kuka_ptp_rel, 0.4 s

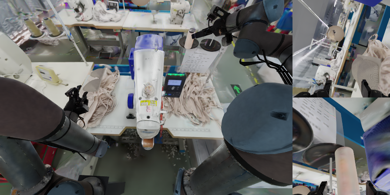R joints 69 -75 84 -135 -46 -43, 761 -250 418, 65 51 -57, -61 79 1, 66. L joints 79 -64 153 -262 -76 -106, 492 412 223, 99 7 -11, -8 -27 -96, 50. Camera 79 0 745, 58 4 -81, 5 -100 -2

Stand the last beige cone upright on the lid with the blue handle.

R: PTP_REL {A1 1.23, A2 1.97, A3 -0.83, A4 -2.08, A5 -0.74, A6 1.36}
R: GRIP(66.0)
L: GRIP(49.7)
